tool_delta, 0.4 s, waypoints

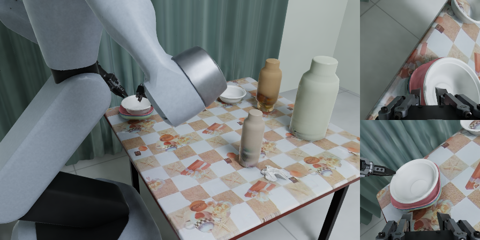R -124 494 962, -26 68 68, 92 38 -4, 39. L -236 548 1134, 60 78 19, 75 -47 -47, 23. Camera 620, 0 51 86, 100 0 0

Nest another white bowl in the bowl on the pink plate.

R500500500500500500501 L554528507501501500507
